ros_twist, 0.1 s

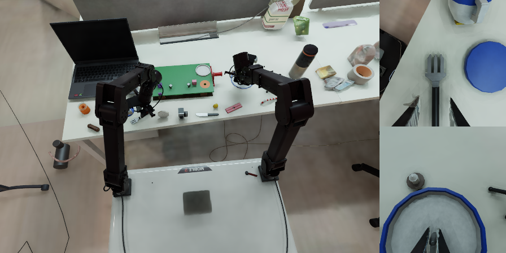R 453 -280 92, 59 -27 -76, -42 -91 -1, 8. L 337 230 35, -18 38 -91, 87 49 3, 33. Camera -198 31 886, 46 -3 -89, -10 -100 -2

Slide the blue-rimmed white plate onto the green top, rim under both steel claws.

right_twist: {linear: {x: 0.033, y: 0.129, z: 0.061}, angular: {x: 0.00, y: -0.03, z: 0.50}}
right_gripper: {position: 0.000}
left_twist: {linear: {x: 0.000, y: 0.000, z: 0.000}, angular: {x: 0.00, y: 0.00, z: 0.00}}
left_gripper: {position: 0.033}
